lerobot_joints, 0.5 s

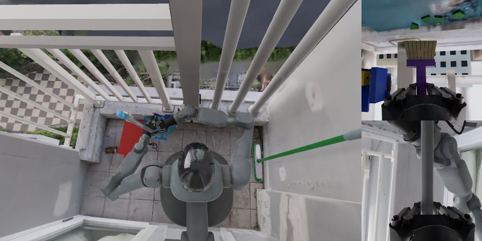R joints 9 77 -64 86 -119 -11 41, 268 310 506, -46 88 -10, -88 -46 -9, 23. L joints 92 -36 -19 -99 136 23 2, 454 319 295, 94 -28 -21, 29 96 -1, 20. Camera -11 6 1834, 26 7 -96, 4 -100 -7
{"right_j1.pos": 8.6, "right_j2.pos": 76.7, "right_j3.pos": -63.8, "right_j4.pos": 85.5, "right_j5.pos": -119.1, "right_j6.pos": -10.6, "right_j7.pos": 40.8, "right_grip.pos": 24, "left_j1.pos": 91.6, "left_j2.pos": -36.4, "left_j3.pos": -19.3, "left_j4.pos": -99.0, "left_j5.pos": 136.4, "left_j6.pos": 22.9, "left_j7.pos": 2.4, "left_grip.pos": 21}

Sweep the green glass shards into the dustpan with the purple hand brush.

{"right_j1.pos": 8.9, "right_j2.pos": 71.7, "right_j3.pos": -64.6, "right_j4.pos": 92.9, "right_j5.pos": -119.6, "right_j6.pos": -10.7, "right_j7.pos": 42.5, "right_grip.pos": 0, "left_j1.pos": 91.6, "left_j2.pos": -36.4, "left_j3.pos": -19.2, "left_j4.pos": -99.0, "left_j5.pos": 136.5, "left_j6.pos": 22.9, "left_j7.pos": 2.4, "left_grip.pos": 0}
